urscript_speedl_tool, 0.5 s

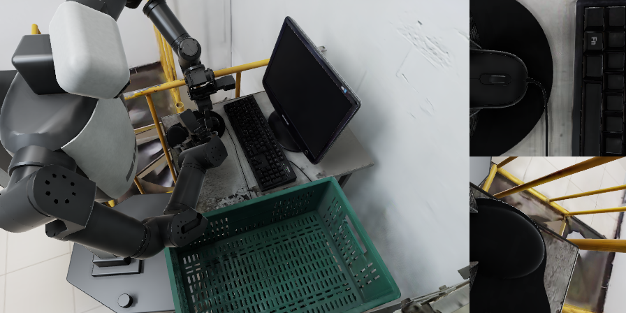R -206 983 712, -50 69 52, 73 0 69, 47. L -112 975 804, 5 100 3, 35 1 -94, 56. Camera 999, 0 84 55, 100 0 0

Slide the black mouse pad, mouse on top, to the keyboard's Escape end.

speedl(in_tool([0.000, 0.000, 0.000, 0.00, 0.00, -0.01]), a=5) # right
rq_move(83) # right
speedl(in_tool([-0.001, -0.002, 0.002, 0.00, 0.00, 0.00]), a=5) # left
rq_move(119) # left
